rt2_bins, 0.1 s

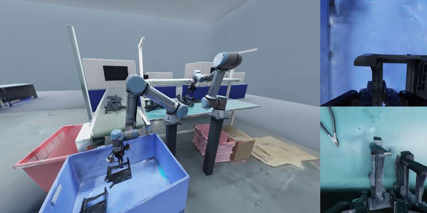R 434 -160 212, 35 2 -94, -4 100 0, 44. L -200 772 -243, 0 0 -100, -98 -19 0, 19. Camera -900 611 473, 93 -22 -30, -23 -97 0

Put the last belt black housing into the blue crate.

0 128 128 128 128 128 128 127 127 128 109 128 128 128 255
